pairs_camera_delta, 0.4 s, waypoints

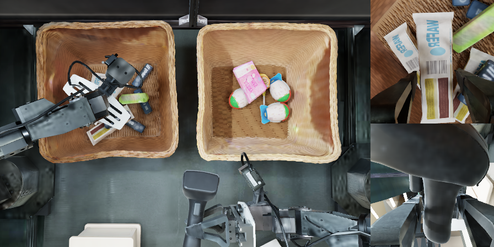R 10 196 553, -100 1 2, 2 5 100, 38. L -206 -59 734, -7 -19 98, 78 60 17, 44. Camera 801, 0 -5 -100

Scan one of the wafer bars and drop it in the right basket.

R: position x=+0 y=+0 z=+0 rotation rx=+0.1 ry=-0.1 rz=+0.0 grip=-38 | L: position x=+15 y=+4 z=-23 rotation rx=+0.2 ry=+2.6 rz=+1.5 grip=-11
